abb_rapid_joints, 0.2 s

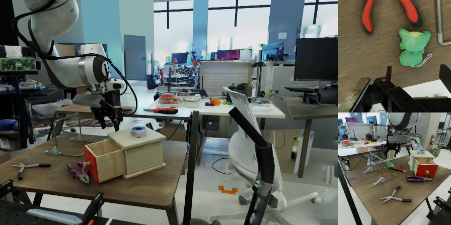R joints 2 49 5 -87 -15 146 30, 752 74 74, 19 -5 -98, 23 97 0, 70. Camera -56 -398 373, 94 25 -25, 26 -97 0
MoveAbsJ [1.7,48.7,5.1,-86.7,-14.9,146.3,29.5], vmax, fine, tool0;
g_MoveTo 70.2;

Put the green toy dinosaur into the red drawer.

MoveAbsJ [1.9,49.1,5.0,-86.0,-14.6,146.2,28.6], vmax, fine, tool0;
g_MoveTo 69.8;
